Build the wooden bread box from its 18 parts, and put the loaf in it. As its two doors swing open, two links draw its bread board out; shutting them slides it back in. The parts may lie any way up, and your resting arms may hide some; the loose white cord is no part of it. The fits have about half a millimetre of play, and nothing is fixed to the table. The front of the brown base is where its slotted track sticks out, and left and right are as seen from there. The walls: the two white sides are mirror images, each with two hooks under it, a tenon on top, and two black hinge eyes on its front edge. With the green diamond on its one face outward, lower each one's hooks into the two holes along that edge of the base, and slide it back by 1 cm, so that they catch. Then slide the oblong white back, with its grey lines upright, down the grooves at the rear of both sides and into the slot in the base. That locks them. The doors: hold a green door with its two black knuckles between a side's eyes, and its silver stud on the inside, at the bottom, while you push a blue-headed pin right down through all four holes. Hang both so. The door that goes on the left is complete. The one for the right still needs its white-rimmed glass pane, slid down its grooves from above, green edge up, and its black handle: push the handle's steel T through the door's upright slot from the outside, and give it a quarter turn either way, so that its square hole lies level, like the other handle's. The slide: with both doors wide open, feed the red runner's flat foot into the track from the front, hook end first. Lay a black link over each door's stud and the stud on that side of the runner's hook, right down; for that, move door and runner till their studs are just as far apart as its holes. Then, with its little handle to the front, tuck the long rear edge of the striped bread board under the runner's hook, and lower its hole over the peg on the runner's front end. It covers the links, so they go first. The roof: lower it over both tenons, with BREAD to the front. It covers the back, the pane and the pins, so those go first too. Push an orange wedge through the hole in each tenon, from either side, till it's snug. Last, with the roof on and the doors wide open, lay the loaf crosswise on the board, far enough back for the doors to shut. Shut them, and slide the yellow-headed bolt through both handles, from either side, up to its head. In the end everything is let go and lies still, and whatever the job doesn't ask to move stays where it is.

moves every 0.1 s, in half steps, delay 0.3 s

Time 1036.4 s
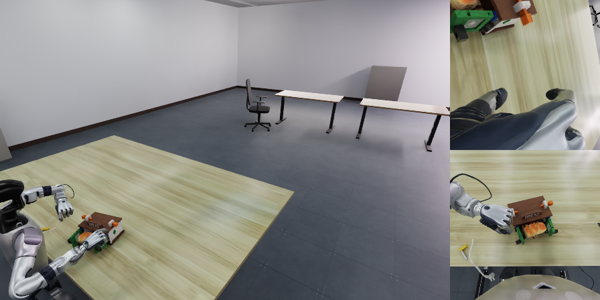C524 R355725482516562577553429546041e313719407 L276731519499582443572460443000e233697532

L501512490525536505500
L497516492526536507500
L494514494528536506500
L494512494529536505500
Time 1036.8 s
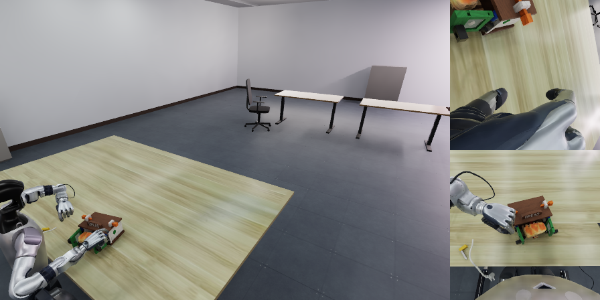C524 R355725482516562577553429546041e313719407 L277730517495585447566463434000e235696532

L492512495531534504500e522466500
L495512496531532504500e519462500
L496514498532532501500
L497514495529532501500
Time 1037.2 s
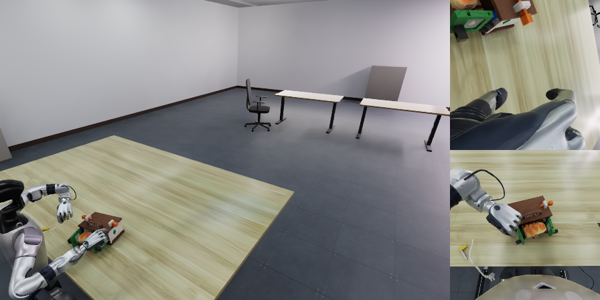C524 R355725482516562577553429546041e313719407 L277732516484592464550477417000e240693533

L498512497532532498500
L500510500536532496500
L501508497535530495500e507464493
L502506496532530491500e507460493
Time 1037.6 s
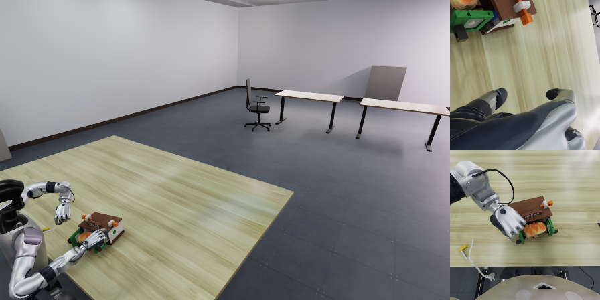C524 R355725482516562577553429546041e313719407 L276733515477596485533493406000e243687533

L500510496533528493500
L497514495532526494500
L498510494533526493500
L500510496534526490500
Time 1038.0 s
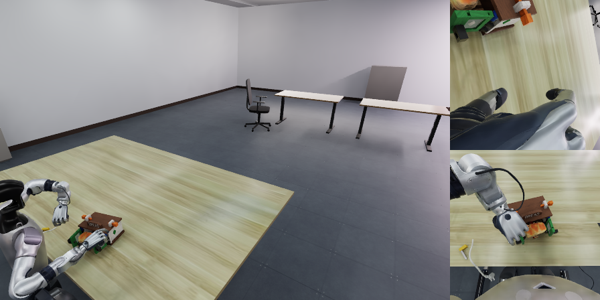C524 R355725482516562577553429546041e313719407 L276734515480597513512516402000e245681532

L500508496536526489500
L500508496535526487500e502476492
L500510496535524487500
L500512496535522487500
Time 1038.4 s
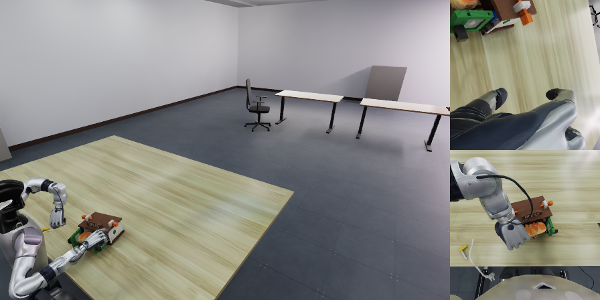C524 R355725482516562577553429546041e313719407 L275735514487593533499533406000e245678531

L498514494535522487500
L498512494535522487500
L498514494534522486500
L497516495534520486500
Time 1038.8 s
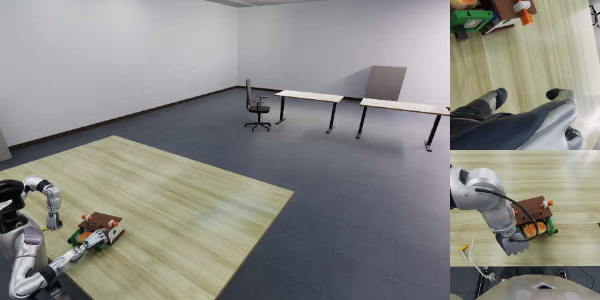C524 R355725482516562577553429546041e313719407 L274736514500584554487554417000e245675529

L498520497535520485500
L498524497535520485500
L497534499534518483500
L497544502533518481500
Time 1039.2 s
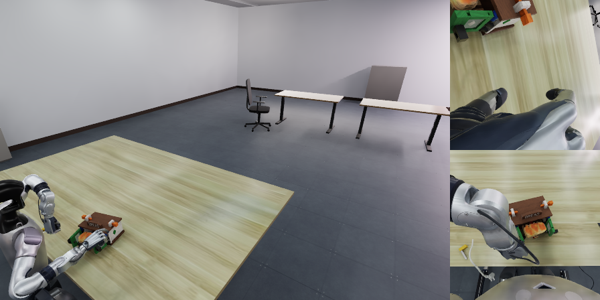C524 R355725482516562577553429546041e313719407 L274738513515570570482571432000e248674529

L498562508525512484500
L502574515517508486500e512592516
L505576518511504491500e500590514
L508554521510504494500
